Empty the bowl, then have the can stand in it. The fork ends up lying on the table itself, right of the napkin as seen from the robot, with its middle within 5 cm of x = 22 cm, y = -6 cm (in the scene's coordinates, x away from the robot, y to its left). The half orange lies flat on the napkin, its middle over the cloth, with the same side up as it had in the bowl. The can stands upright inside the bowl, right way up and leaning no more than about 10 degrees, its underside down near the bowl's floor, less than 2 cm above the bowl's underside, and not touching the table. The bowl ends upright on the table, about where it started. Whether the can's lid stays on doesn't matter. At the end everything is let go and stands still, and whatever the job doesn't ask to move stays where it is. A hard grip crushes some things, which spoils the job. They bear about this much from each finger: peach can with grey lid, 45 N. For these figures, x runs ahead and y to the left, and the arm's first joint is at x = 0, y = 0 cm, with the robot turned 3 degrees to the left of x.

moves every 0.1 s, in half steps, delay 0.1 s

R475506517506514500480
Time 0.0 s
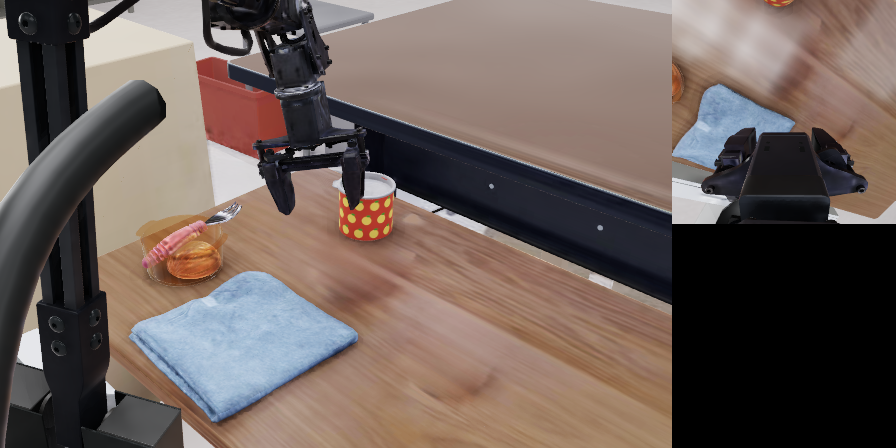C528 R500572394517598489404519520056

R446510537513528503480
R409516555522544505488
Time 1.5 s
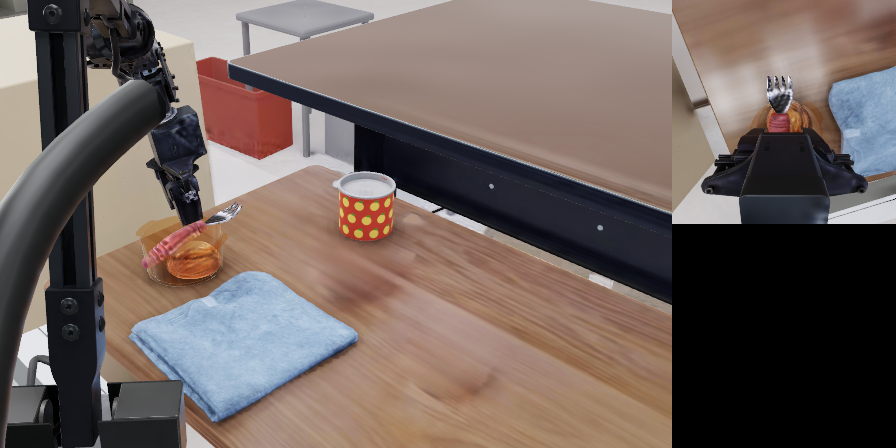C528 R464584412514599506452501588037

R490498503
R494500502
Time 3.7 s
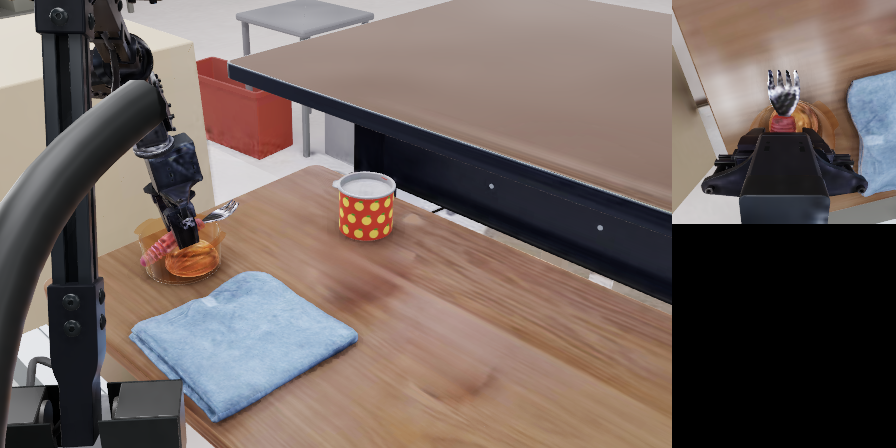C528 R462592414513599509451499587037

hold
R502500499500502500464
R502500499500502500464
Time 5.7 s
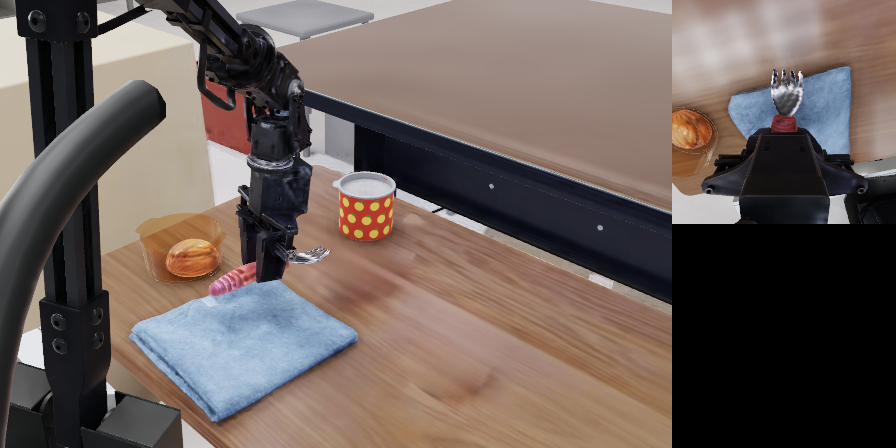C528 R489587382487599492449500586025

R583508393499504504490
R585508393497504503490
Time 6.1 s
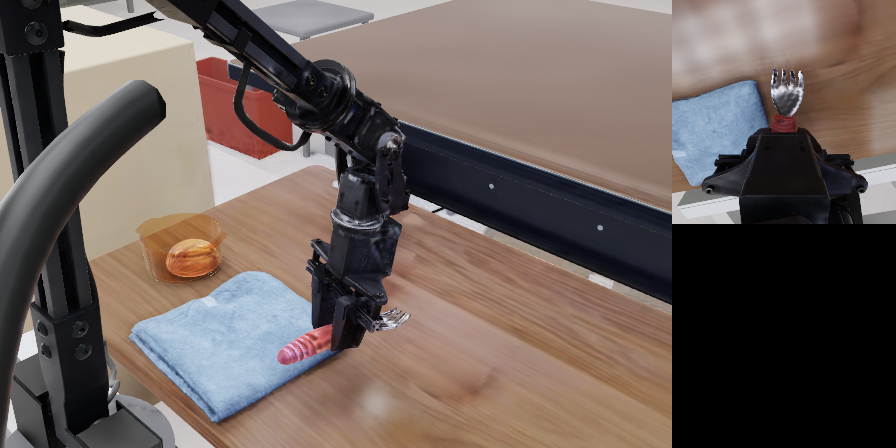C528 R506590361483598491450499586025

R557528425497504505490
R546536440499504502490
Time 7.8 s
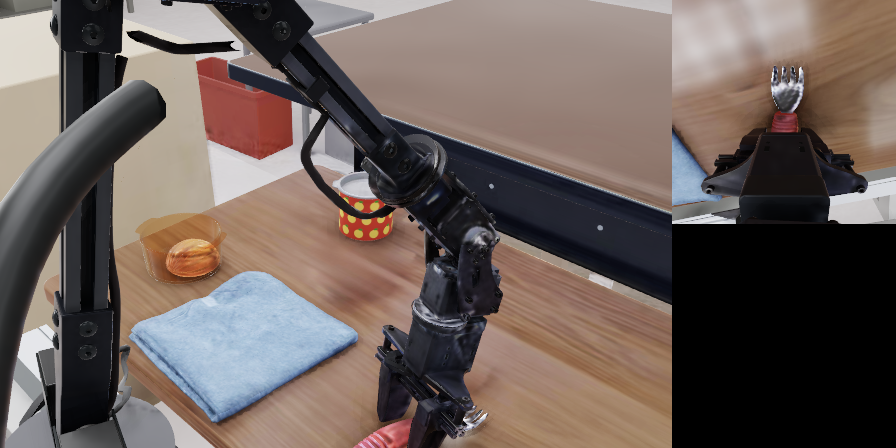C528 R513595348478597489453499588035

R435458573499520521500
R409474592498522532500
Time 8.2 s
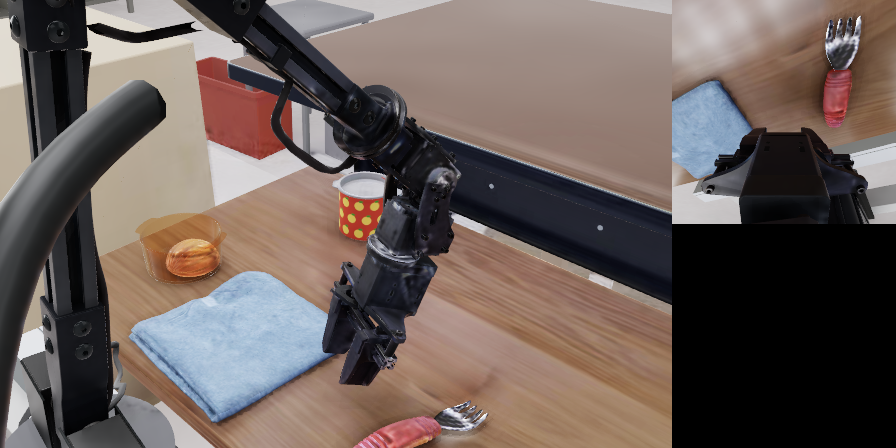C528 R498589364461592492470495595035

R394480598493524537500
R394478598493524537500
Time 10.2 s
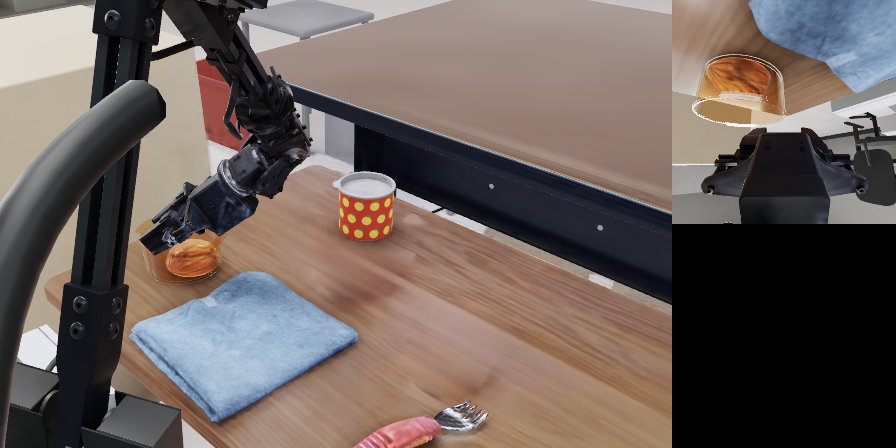C528 R457586401421561508510500600035

R501512498500500500484
R503522497500500500484
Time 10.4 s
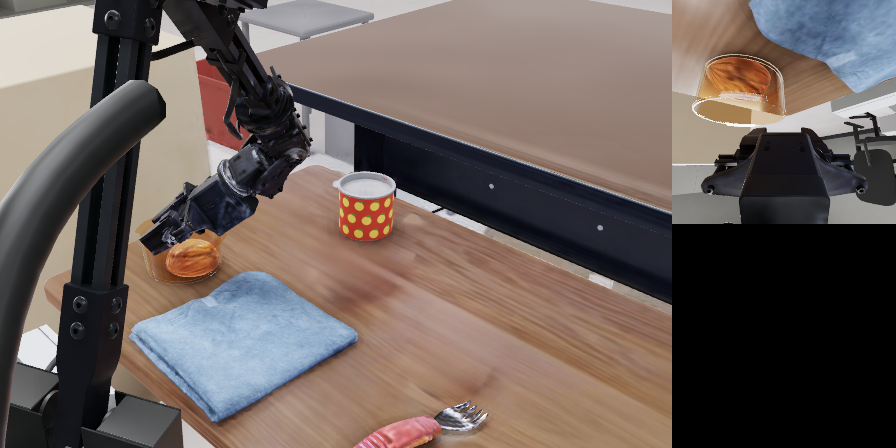C528 R457586402421561508510499600029

R503524497498502501491
R503522495
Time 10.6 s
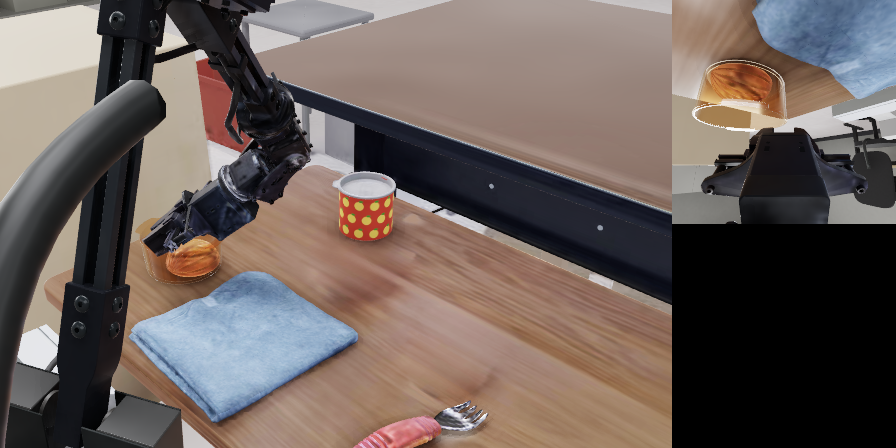C528 R457589402421561508509499600020

R503518495
R505518497
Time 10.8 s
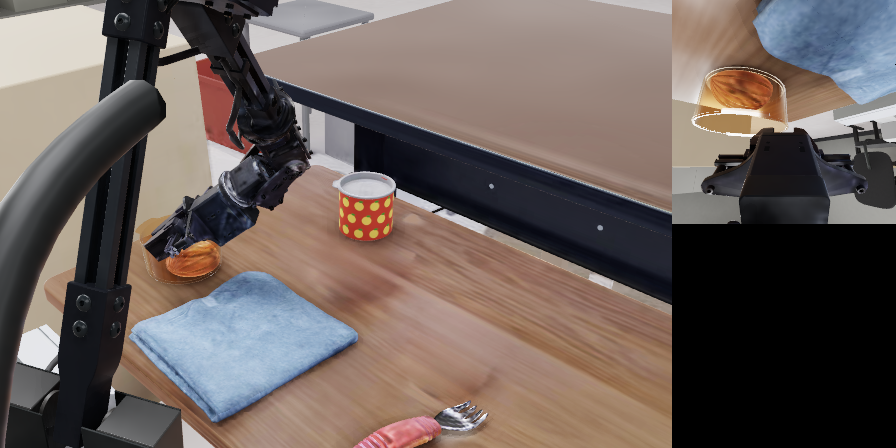C528 R457590402421561508509498600020

R505518497
R505518495
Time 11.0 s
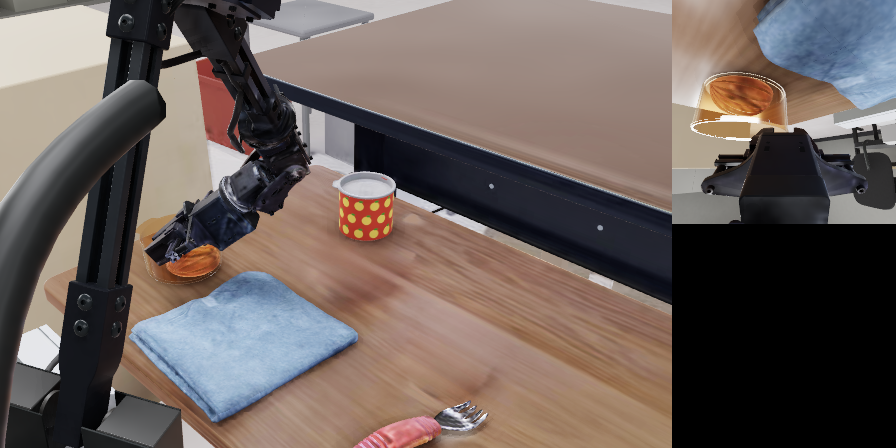C528 R457591402421561508509498600020

R505512495
R505506497
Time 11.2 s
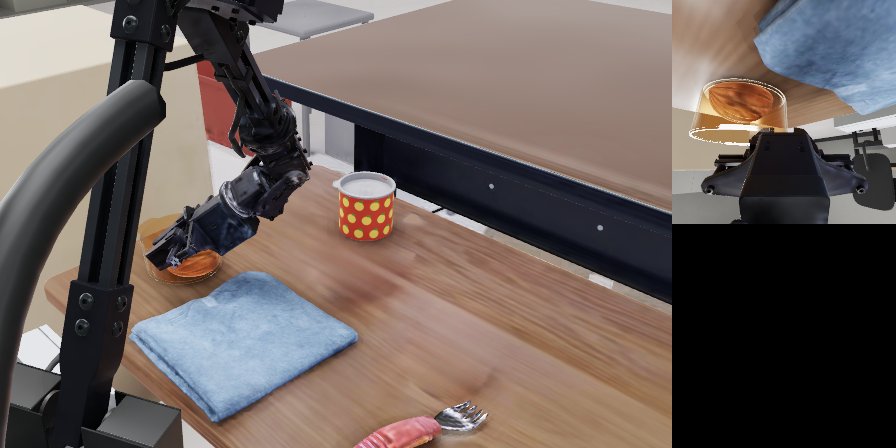C528 R457592402421561508509498600020

R506504498
R506502498
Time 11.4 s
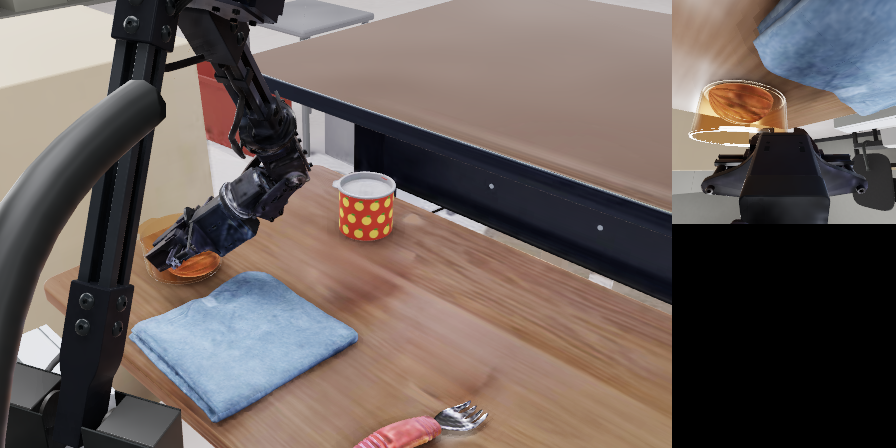C528 R457593402421561508509498600020

R506504498
R506504498
R504502499
hold
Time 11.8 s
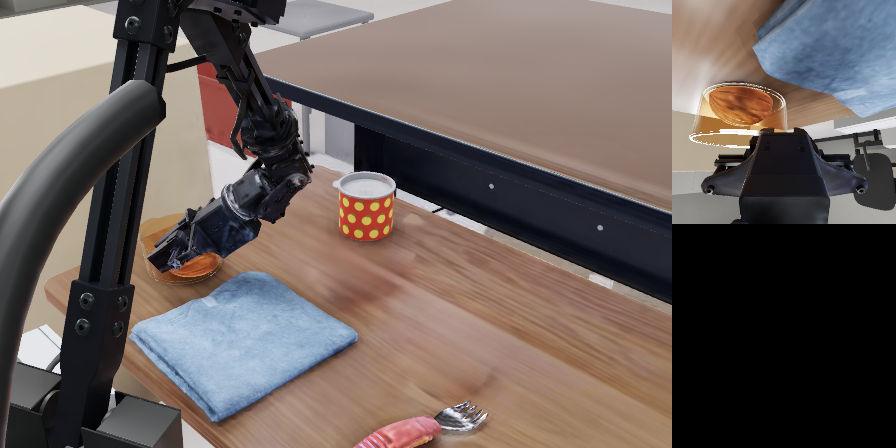C528 R457593402421561509509498600020

hold
hold
R502500499498500499481
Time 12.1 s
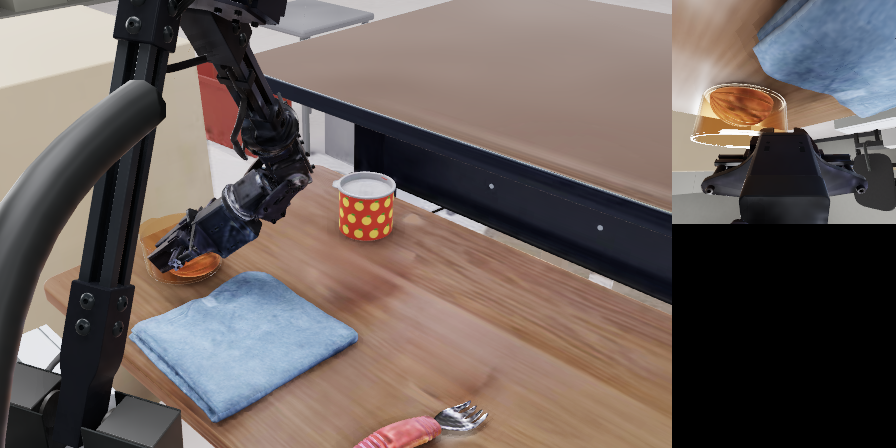C528 R457593402421561509509498600020

R499500498498502501481
R499500498500500500492
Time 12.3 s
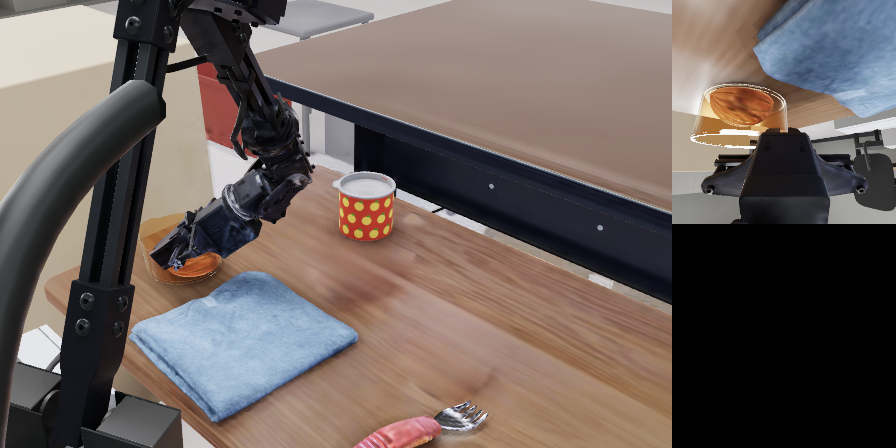C528 R457593402421561509509498600007

R500500500500500500495
R500500500498500501495
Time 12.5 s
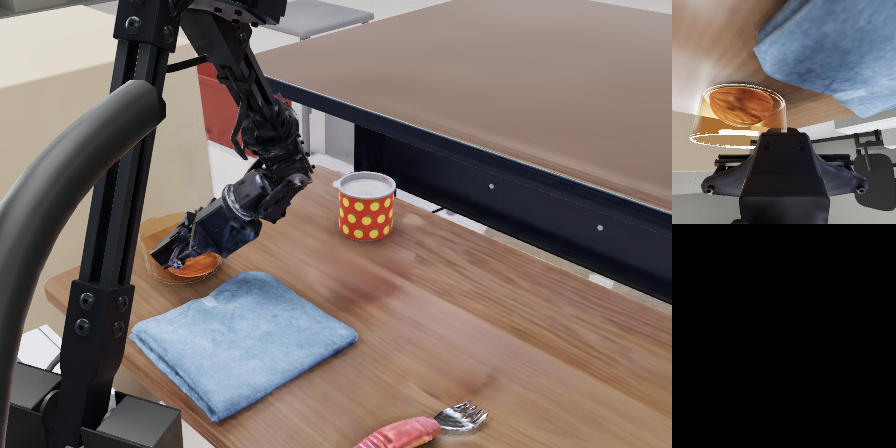C528 R457593402421561509510498600007

R500500500498500501495
R504480493499498488495
R509460485496498476495
R534452464493500456495
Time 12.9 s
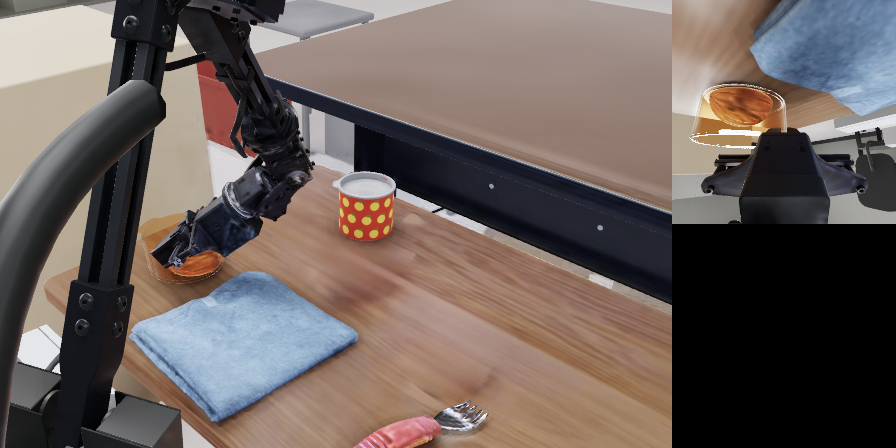C528 R459590401426567508512501599007

R555448450491504444495
R556456440489502443495
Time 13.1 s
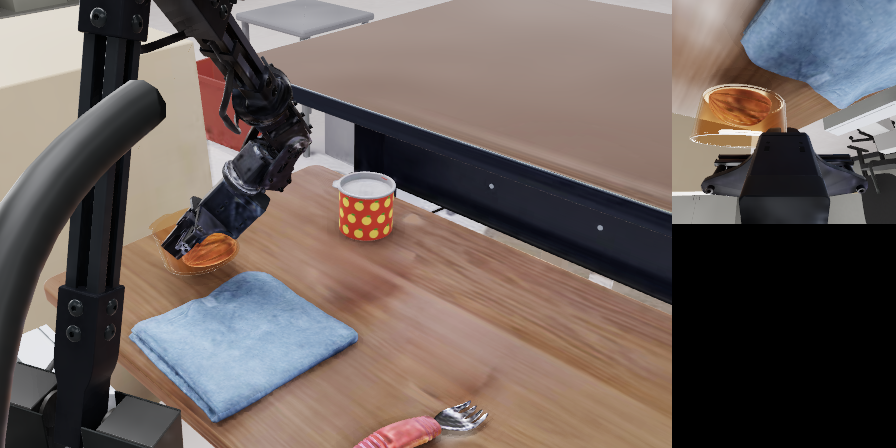C528 R464586396441580505513504599007

R554464438489500443495
R555478436487500441495
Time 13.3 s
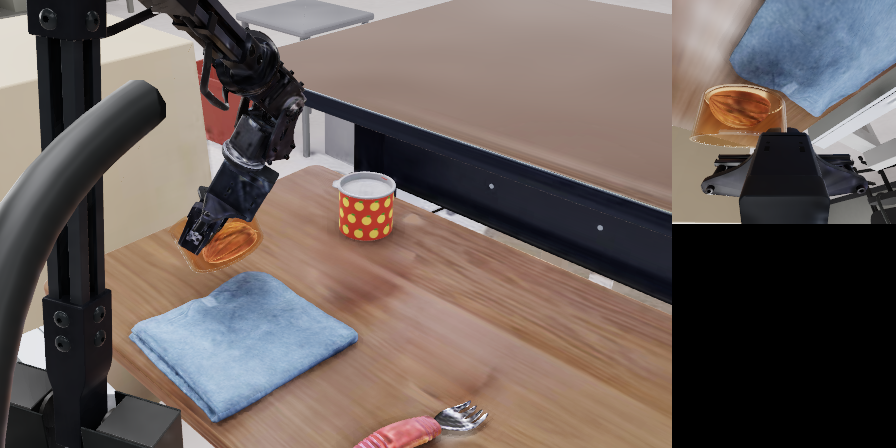C528 R471582389458591501515506599007

R557484435487502441495
R552492439487502441495
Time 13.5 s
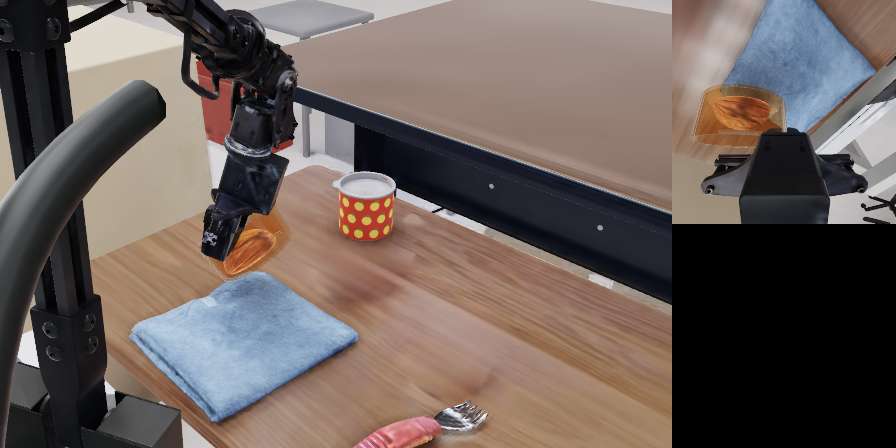C528 R478581382479598495519509598007

R547496442487500441495
R540500446483498443495
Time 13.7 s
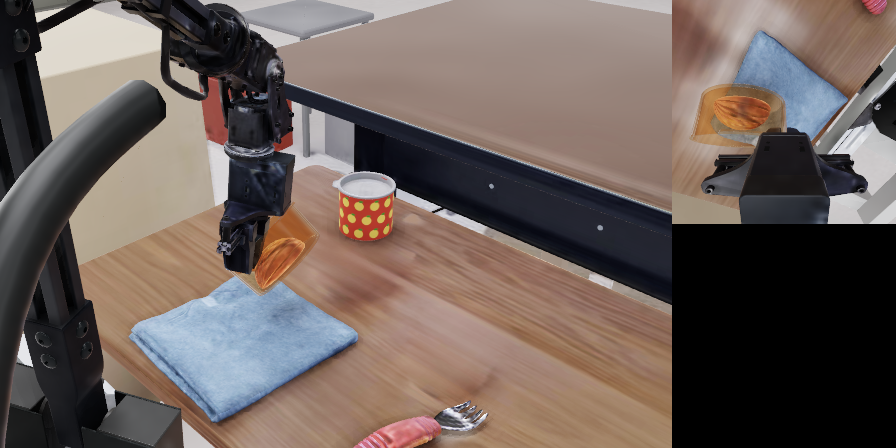C528 R484580376500599490523510597007

R532502450481500443495
R522508459478498442495
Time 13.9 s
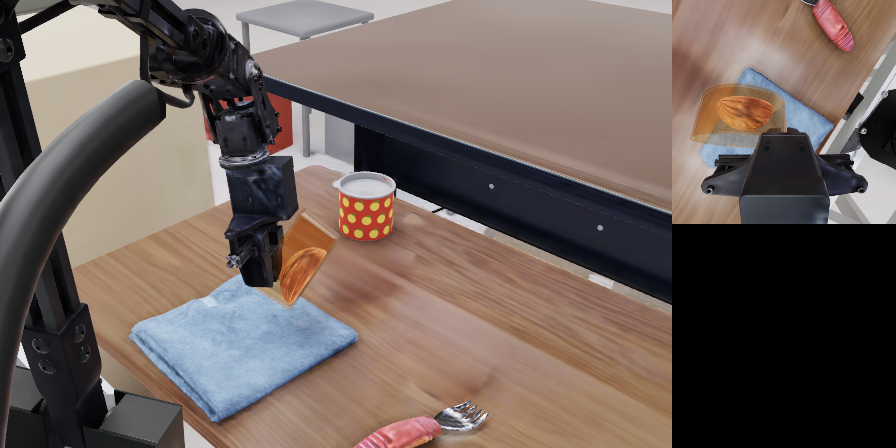C528 R488580371521597484527510596007

R516512467476496442495
R501510479474496443495
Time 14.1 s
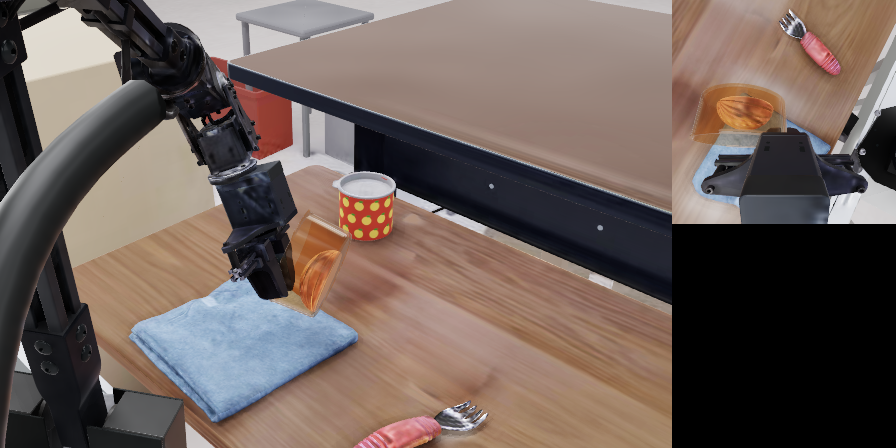C528 R490580369540589480530509595007

R488508487474496443495
R478504504476494442495
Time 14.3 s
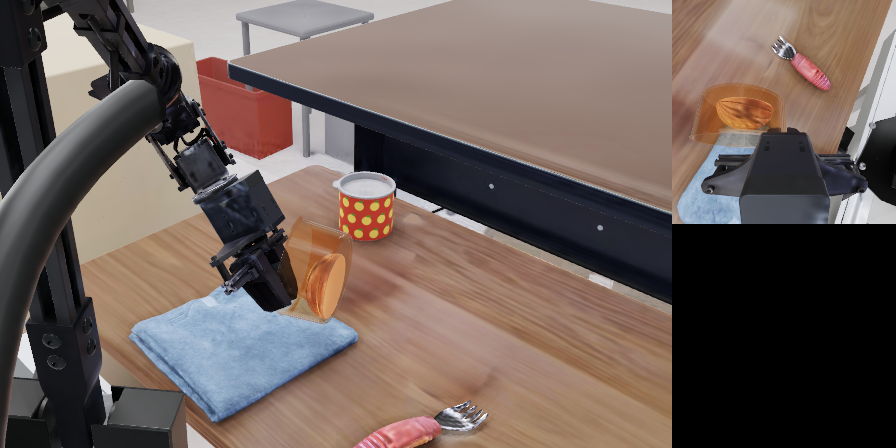C528 R489581368556578472533510594007

R474502511478494440495
R474502513478494442495
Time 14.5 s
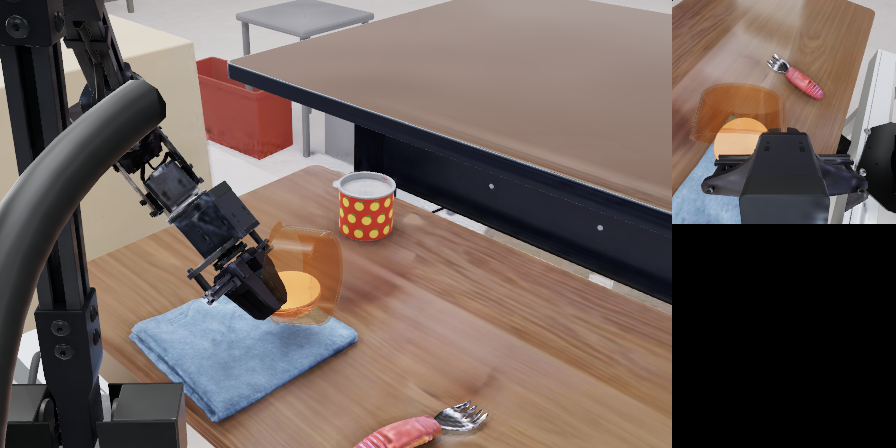C528 R487582366570562465536513593007

R477500514479494444495
R481500513483496453495
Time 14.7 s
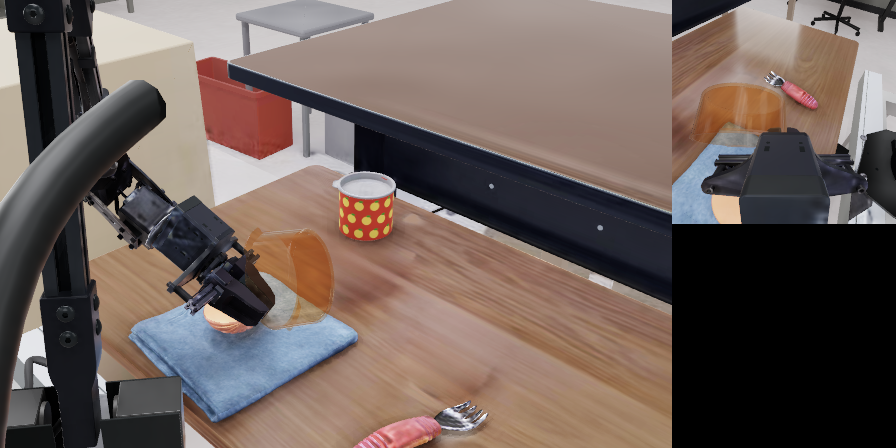C528 R485582367581544461537513592007

R483502513487496460495
R497496505493496483495
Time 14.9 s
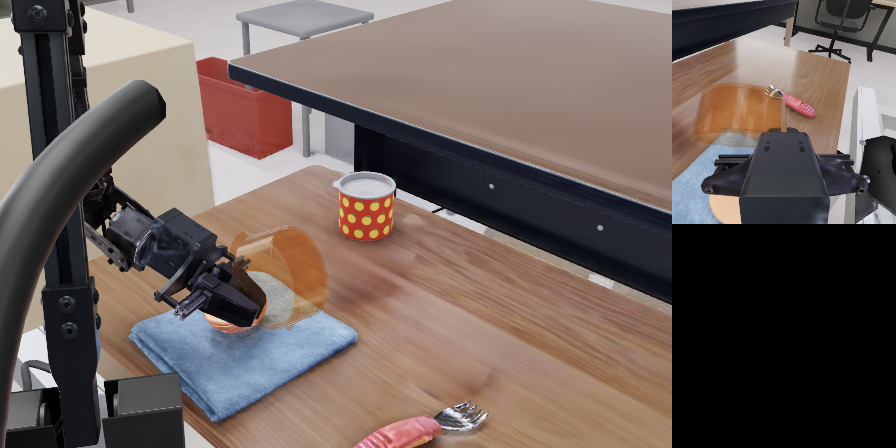C528 R483583368586531459539512591007

R510494497499498504495
R525490491510498530495
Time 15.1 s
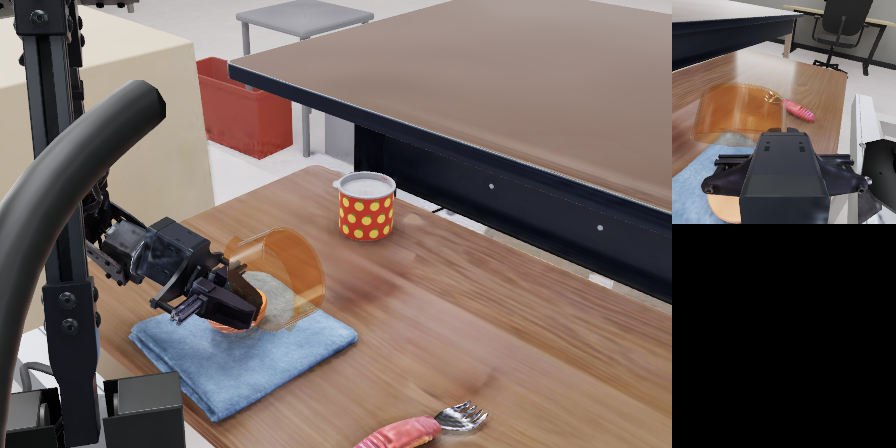C528 R483582368586530460538513591007

R535486491519500549495
R527482493523502554495
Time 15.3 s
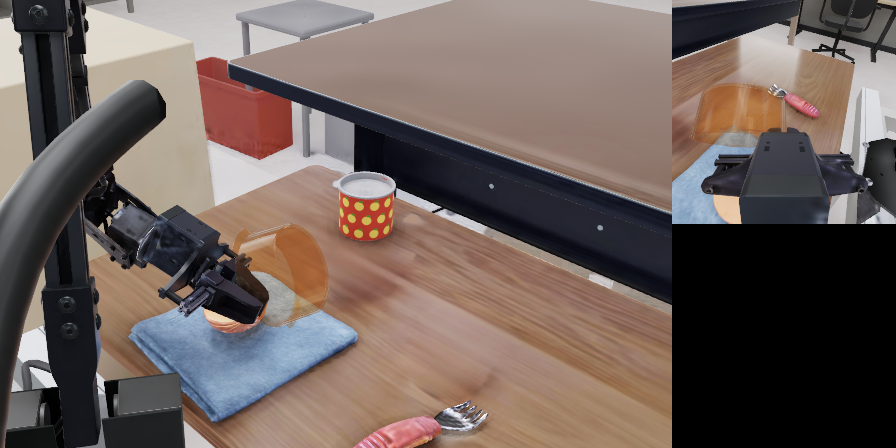C528 R487582368580547463534514593007

R513486503523502554495
R495488520523500556495
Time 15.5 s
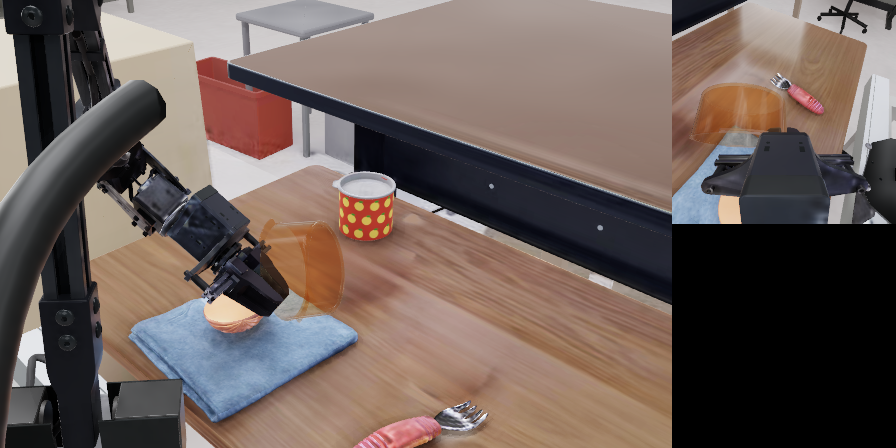C528 R489581368569565468531514594007

R483486531525502555495
R475486540527500555495
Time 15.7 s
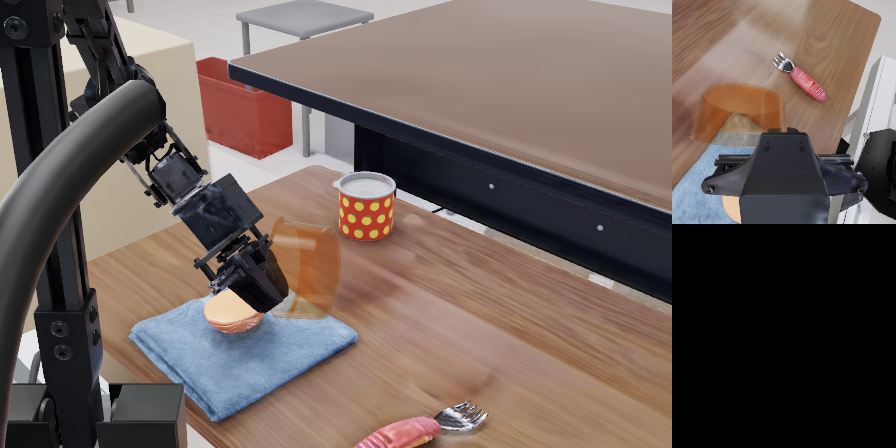C528 R487581369554579470528517595007

R472486545527500555495
R469486547523500556495
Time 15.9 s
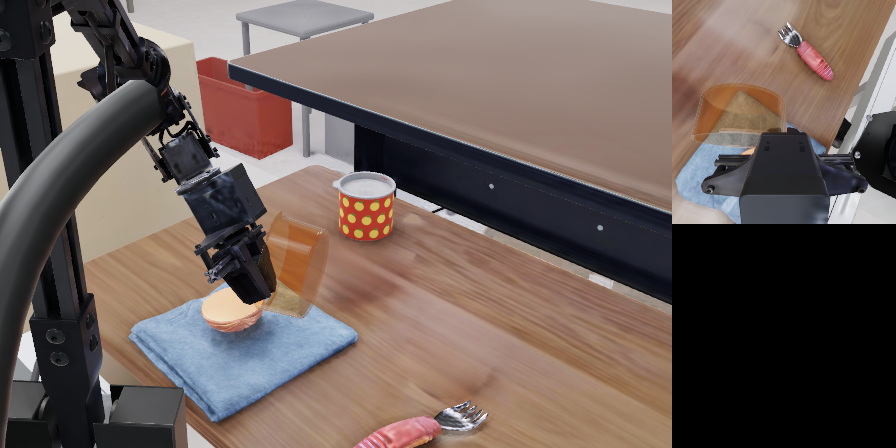C528 R484581372536590477524515596007

R466486550523498556495
R464490553521498556495
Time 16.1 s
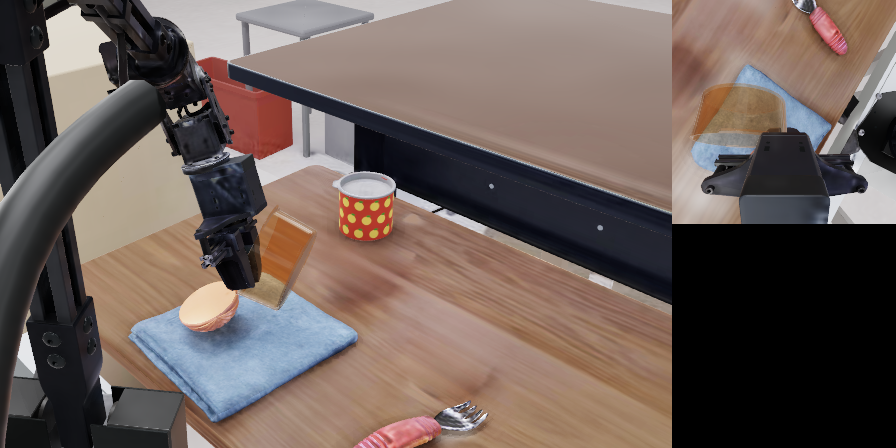C528 R480581377515597483520514597007

R464496553519500555495
R463500555519500555495
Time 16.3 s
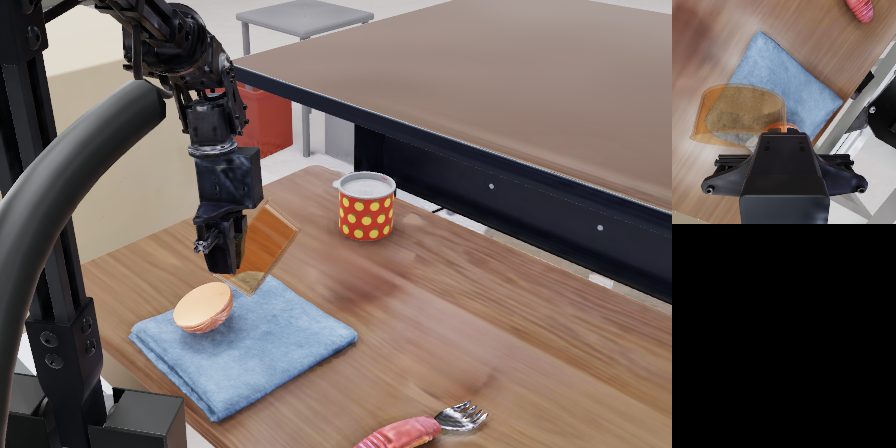C528 R476580382495599491517510598007

R461502556517498557495
R460504554515498558495
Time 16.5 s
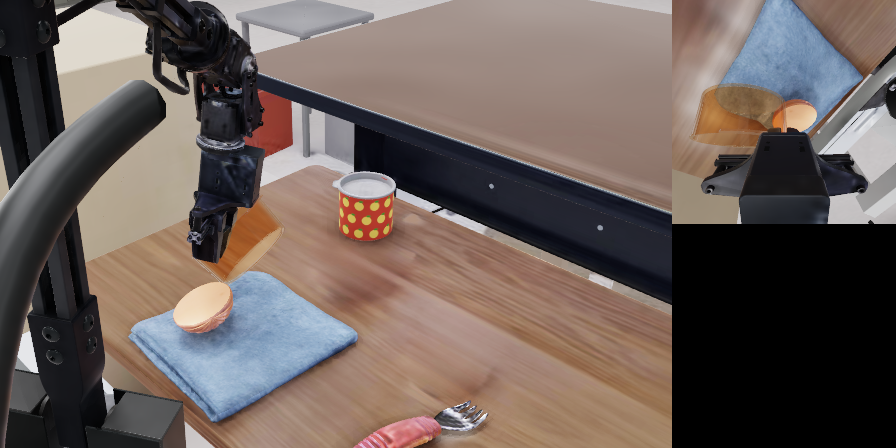C528 R471581387473596496514508599007

R460508552513498559495
R458520546513496559495
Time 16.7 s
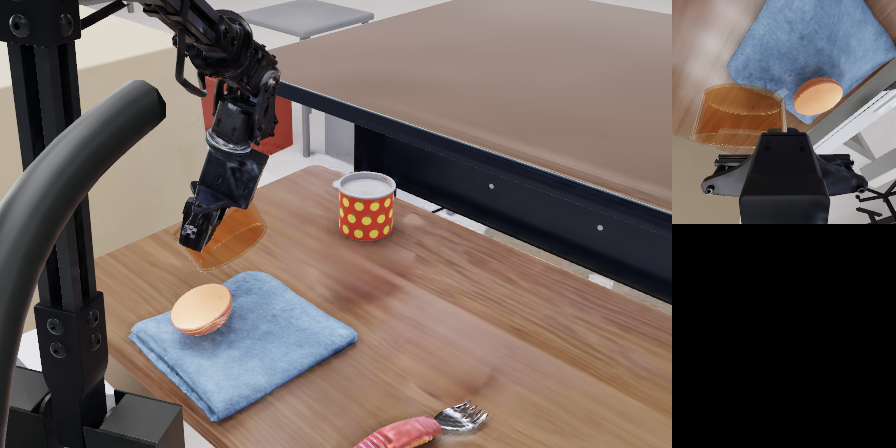C528 R467582393454589503513503599007

R460526546513496557495
R466534536509498549495
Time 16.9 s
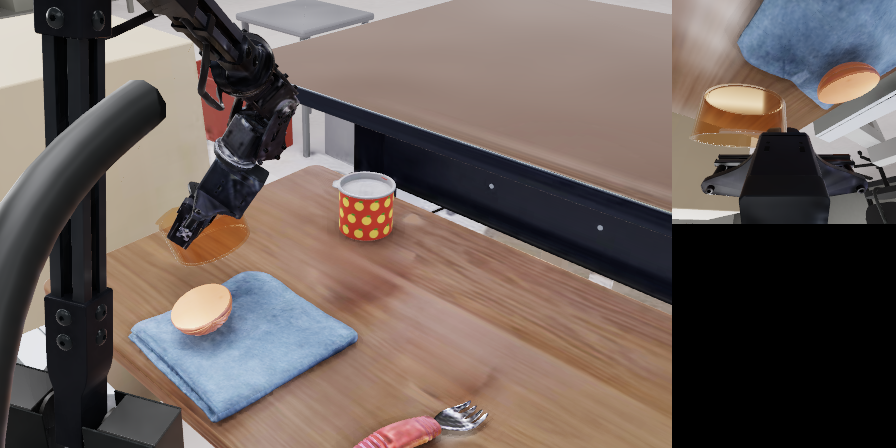C528 R462585397437578507511500599007

R471536530507498544495
R482538519505498528495
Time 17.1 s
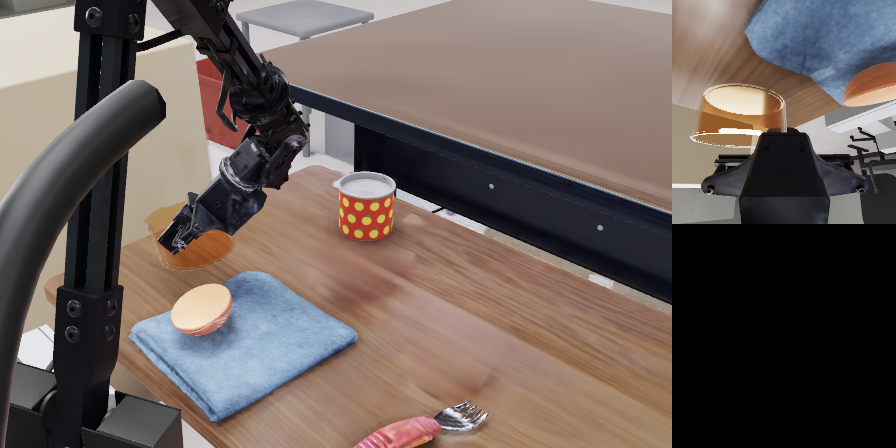C528 R459589400426567509511499599007

R493538512504498514495
R498520507502500506495
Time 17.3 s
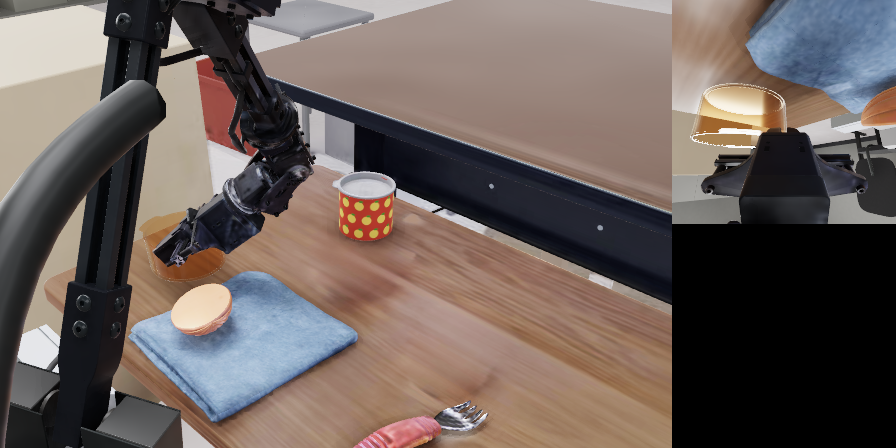C528 R458593401422562509510498599007

R501504504
hold
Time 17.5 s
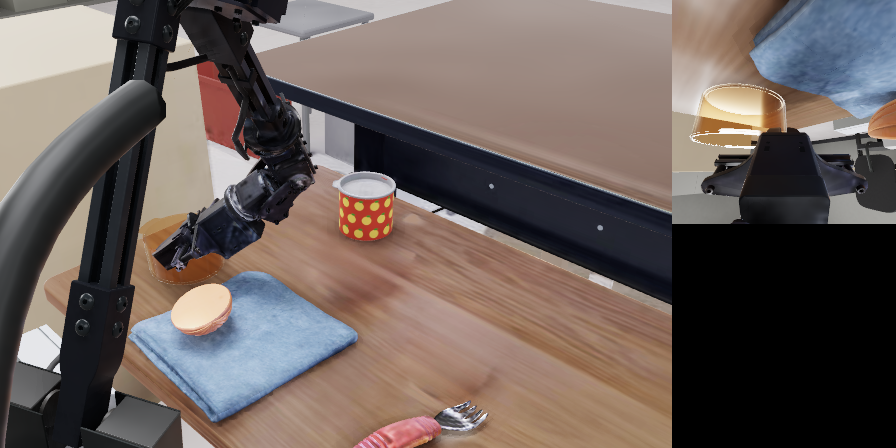C528 R458593402422562510510498599007

hold
R499500502501498502540
R499500502501498502540
